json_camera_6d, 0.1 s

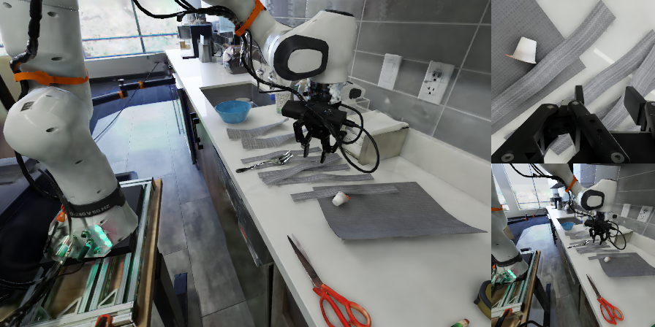R 195 -21 679, 3 82 57, -80 -32 50, 47. Camera 475, -4 -84 -55
{"arm": {"position": [0.195, -0.021, 0.679], "rotation": [-0.597, 0.477, -0.646, -0.802, -0.320, 0.505], "gripper": 0.047}}

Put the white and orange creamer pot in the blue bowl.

{"arm": {"position": [0.216, 0.005, 0.662], "rotation": [-0.229, 0.554, -0.800, -0.973, -0.103, 0.207], "gripper": 0.048}}
